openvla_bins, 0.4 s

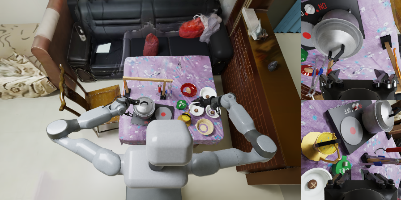R 344 23 1370, -55 7 83, -57 -75 -32, 26. L -126 -14 1333, 26 -18 95, -91 -37 18, 89. Camera 1463, 0 -46 -89

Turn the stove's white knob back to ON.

128 128 128 128 128 128 74 86 139 109 133 137 137 254
